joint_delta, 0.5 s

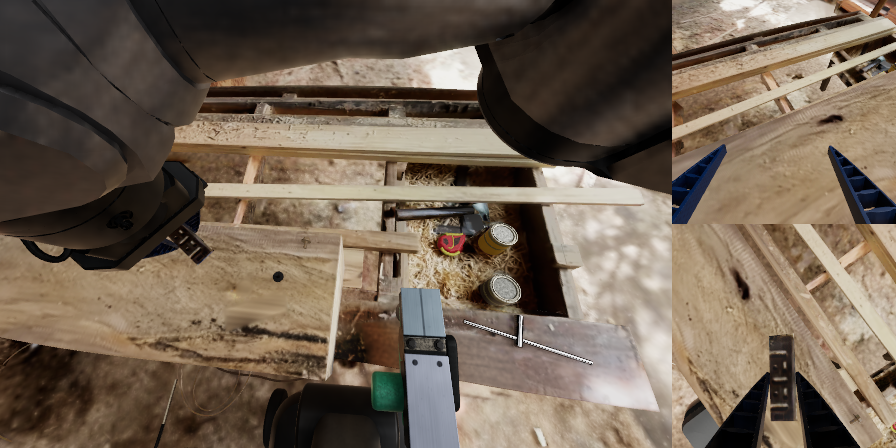R joints -119 -11 69 -86 91 -78 142, 261 225 311, 20 28 -94, 81 -59 0, 25. L joints 40 60 63 -94 -56 -81 -29, 247 510 326, 70 -40 -59, -48 -88 2, 101. Camera 134 2 599, 46 8 -88, 6 -100 -6

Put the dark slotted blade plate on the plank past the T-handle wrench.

R507466504483487505462475
